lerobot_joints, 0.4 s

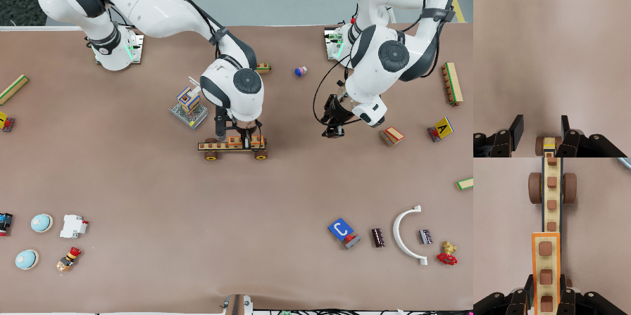R joints 46 42 6 -80 -5 122 142, 450 47 115, 1 -1 -100, -100 -5 -1, 32. L joints -17 -6 -8 -137 -11 134 -107, 443 306 203, -1 -14 -99, 100 0 -1, 48. Camera 861 37 1038, -35 -2 -94, -1 100 -2
{"right_j1.pos": 46.3, "right_j2.pos": 41.9, "right_j3.pos": 6.4, "right_j4.pos": -79.8, "right_j5.pos": -5.1, "right_j6.pos": 121.7, "right_j7.pos": 142.1, "right_grip.pos": 36, "left_j1.pos": -16.6, "left_j2.pos": -5.5, "left_j3.pos": -8.5, "left_j4.pos": -137.1, "left_j5.pos": -11.0, "left_j6.pos": 134.4, "left_j7.pos": -107.2, "left_grip.pos": 54}

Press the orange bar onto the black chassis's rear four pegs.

{"right_j1.pos": 46.9, "right_j2.pos": 44.3, "right_j3.pos": 6.3, "right_j4.pos": -78.5, "right_j5.pos": -4.2, "right_j6.pos": 123.2, "right_j7.pos": 144.4, "right_grip.pos": 0, "left_j1.pos": -16.6, "left_j2.pos": -5.5, "left_j3.pos": -8.5, "left_j4.pos": -137.1, "left_j5.pos": -11.0, "left_j6.pos": 134.4, "left_j7.pos": -107.2, "left_grip.pos": 54}
